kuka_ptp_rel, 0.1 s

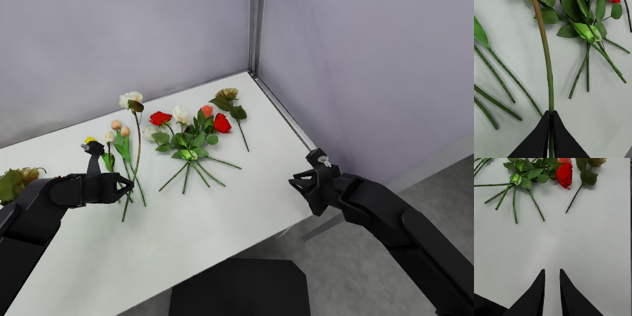R joints 5 32 25 -113 -27 14 43, 433 -116 131, 53 56 -64, 72 -69 0, 16. L joints -15 -37 0 104 58 0 -57, 424 308 91, 44 -38 -81, -11 -92 37, 4. Torso joints 32. Base. Camera 220 26 607, 50 1 -87, 3 -100 1

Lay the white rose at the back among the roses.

R: GRIP(16.4)
L: PTP_REL {A1 3.62, A2 2.77, A3 -2.59, A4 0.00, A5 -1.03, A6 2.35, A7 -1.25}
L: GRIP(0.0)
